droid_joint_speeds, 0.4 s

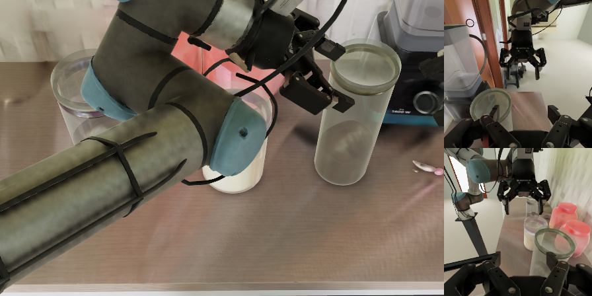R joints 64 -80 88 -66 -42 50, 548 -274 272, 0 82 -57, 100 0 0, 83. L joints 48 -65 83 -152 -127 -147, 554 -159 295, 0 -82 -58, -100 0 0, 87. Camera 12 0 861, 61 0 -79, -1 -100 -1

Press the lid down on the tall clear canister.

[0.00, -0.01, 0.00, 0.00, 0.00, -0.01, 0.05, 0.00, -0.02, 0.04, -0.01, 0.00, 0.00, 0.00]
